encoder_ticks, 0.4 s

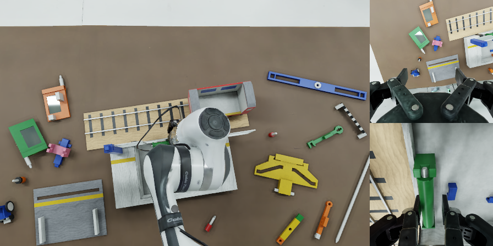R joints -91 -51 113 -100 70 111 82, 509 53 37, -6 30 -95, -99 -14 2, 30. L joints -5 -2 7 -80 -1 76 11, 510 459 427, -4 -2 -100, -10 -99 2, 87. Camera 454 15 873, 15 -1 -99, 0 -100 1
1010,1466,3333,914,2842,3311,2983,30,1993,2023,2124,1138,2041,2916,2174,87

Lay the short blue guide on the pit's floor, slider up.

1007,1466,3324,917,2839,3309,2984,30,1993,2023,2124,1138,2041,2916,2174,87
